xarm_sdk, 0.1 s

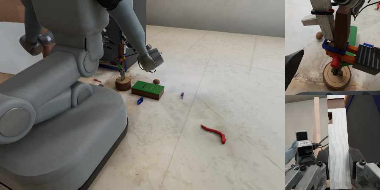R 461 14 419, 20 85 49, 97 -12 -19, 24. L 407 69 345, 21 -83 -52, -97 -26 2, 101. Camera -670 -640 755, 76 33 -56, 40 -92 0
right.set_servo_cartesian([461.1, 14.2, 419.5, -21.6, -58.4, -78.4])
right.set_gripper_position(201)
left.set_servo_cartesian([407.3, 69.1, 345.5, 177.2, -58.9, -72.8])
left.set_gripper_position(848)

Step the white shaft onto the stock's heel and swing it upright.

right.set_servo_cartesian([459.6, 17.4, 419.9, -21.4, -58.4, -78.4])
right.set_gripper_position(0)
left.set_servo_cartesian([407.1, 69.0, 345.3, 177.3, -58.9, -72.8])
left.set_gripper_position(850)
